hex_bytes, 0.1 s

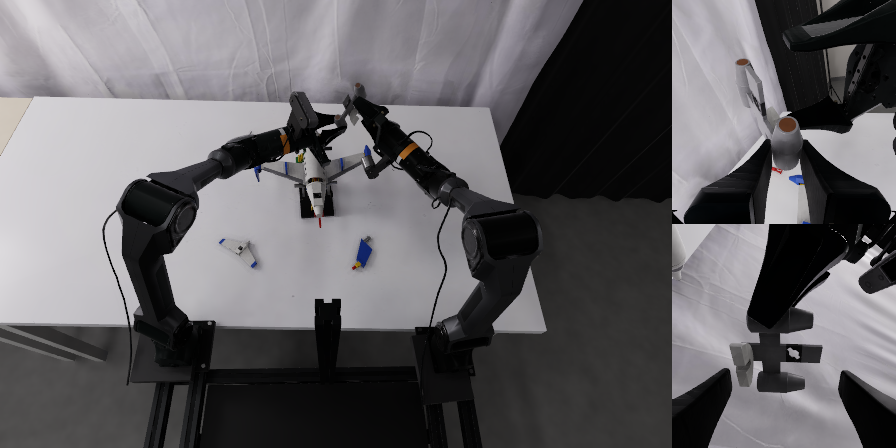R 76 615 629, -65 -10 75, -27 -90 -35, 93. L 19 647 628, 87 12 48, 44 26 -86, 24. Camera 918, 2 87 49, 100 -2 0

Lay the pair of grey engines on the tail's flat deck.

8008008008008008001127887FD7788017BD8E4FFF
